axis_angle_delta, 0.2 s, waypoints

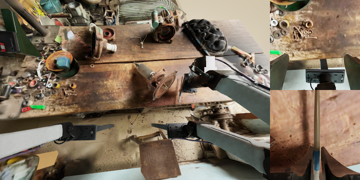R 237 -317 34, 31 -8 -95, -30 -95 -2, 11. L 275 358 310, 50 0 -86, 0 -100 -1, 87. Camera 54 -10 548, 34 -2 -94, -2 -100 2

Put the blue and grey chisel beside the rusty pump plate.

right position: 0.4 -0.6 -1.4; rotation: -0.66 -0.29 -0.69 3.1; gripper: 0.0
left position: 0.0 0.0 0.0
